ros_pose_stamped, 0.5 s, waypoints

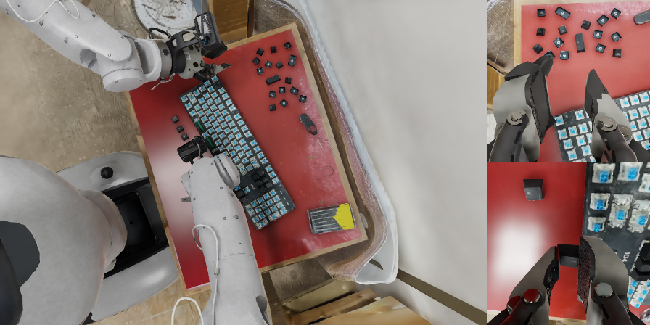R 338 -6 66, 2 0 -100, 99 14 2, 14. L 460 248 212, 82 -11 -57, -12 -99 1, 23. Camera 383 -48 1068, 3 7 -100, 92 -40 0
right_pose: {position: {x: 0.3383, y: -0.0057, z: 0.0661}, orientation: {x: 0.656, y: 0.755, z: 0.005, w: 0.008}}
right_gripper: {position: 0.0142}
left_pose: {position: {x: 0.4597, y: 0.2475, z: 0.2124}, orientation: {x: 0.884, y: -0.053, z: 0.463, w: 0.033}}
left_gripper: {position: 0.0231}

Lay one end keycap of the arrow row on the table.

right_pose: {position: {x: 0.2686, y: 0.0429, z: 0.0268}, orientation: {x: 0.660, y: 0.751, z: 0.005, w: 0.008}}
right_gripper: {position: 0.0000}
left_pose: {position: {x: 0.4598, y: 0.2474, z: 0.2126}, orientation: {x: 0.884, y: -0.053, z: 0.463, w: 0.033}}
left_gripper: {position: 0.0226}
